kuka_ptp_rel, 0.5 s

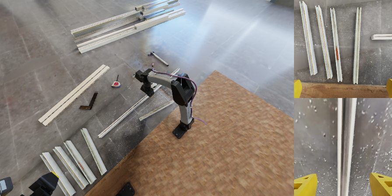R joints 4 120 94 -64 1 90, 397 -284 71, 0 -2 -100, -100 -7 0, 58. L joints 13 76 98 -84 6 11, 272 356 325, 48 1 -88, 2 -100 0, 93. Camera 128 -32 729, 32 -30 -90, -68 -74 0

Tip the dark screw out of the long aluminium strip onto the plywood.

R: PTP_REL {A1 0.06, A2 -0.33, A3 -0.42, A4 0.35, A5 0.25, A6 -0.18}
R: GRIP(58.4)
